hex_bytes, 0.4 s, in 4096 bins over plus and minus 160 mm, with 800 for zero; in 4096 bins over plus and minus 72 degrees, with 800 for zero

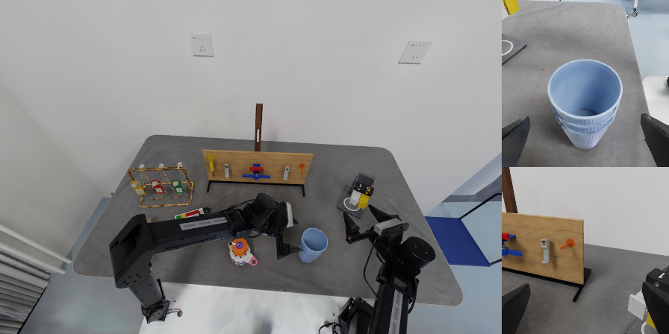R 349 609 354, -28 10 95, 96 0 28, 90. L 155 669 301, 85 52 -2, -1 -1 -100, 90. Camera 845, 1 75 67, 100 -1 0

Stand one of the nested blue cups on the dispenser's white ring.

8008008008008008000158057FF805800800800000
